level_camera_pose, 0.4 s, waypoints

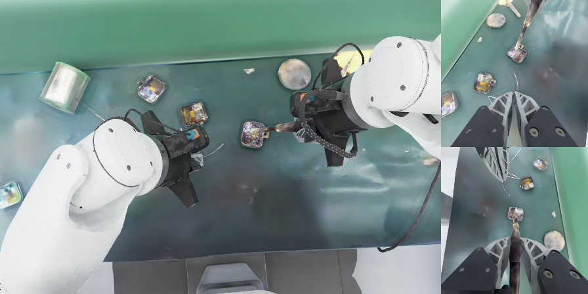R 126 737 161, -38 93 0, 0 0 100, 17. L -40 774 122, 39 90 20, 45 0 -89, 1. Camera 812, 0 99 17, 100 0 0
R532684290462593500500500600017 L490693280539590520545500411001

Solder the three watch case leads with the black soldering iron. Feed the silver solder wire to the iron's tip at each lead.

R534685290462593501501500600000 L492693280539590520546500411000
